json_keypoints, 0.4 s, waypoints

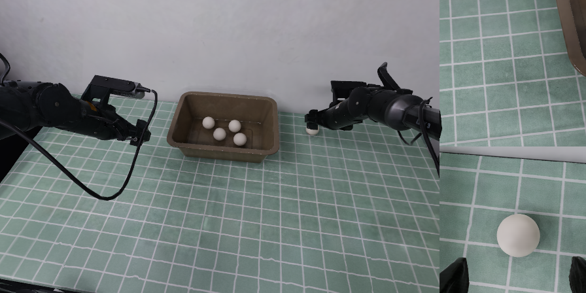R 533 -245 80, 53 6 -85, 10 -99 0, 63. L 355 252 168, 54 -7 -84, -13 -99 0, 100. Camera 34 -11 558, 61 8 -78, 14 -99 0
{"right": {"points": [470.2, -251.8, 182.1, 528.9, -203.6, 80.3, 537.6, -286.4, 80.2]}, "left": {"points": [290.8, 260.9, 268.8, 347.6, 193.0, 168.1, 363.1, 311.8, 168.1]}}

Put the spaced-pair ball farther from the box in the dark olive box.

{"right": {"points": [500.3, -248.8, 129.6, 558.6, -200.7, 27.4, 566.9, -284.1, 27.3]}, "left": {"points": [291.0, 260.7, 268.9, 347.9, 192.6, 168.1, 363.4, 311.8, 168.1]}}
